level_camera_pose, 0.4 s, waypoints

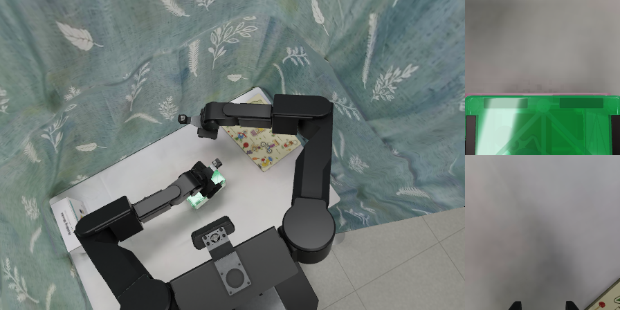R -105 1119 435, -25 97 2, 7 -1 100, 20. L -80 1196 281, 39 86 33, 64 0 -76, 80. Camera 1291, 0 96 30, 100 0 0
R474780359475597502507499600020 L480799320539586533564500424080

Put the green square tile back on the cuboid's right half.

R474780359475597502507499600022 L480796320539586533565500424087
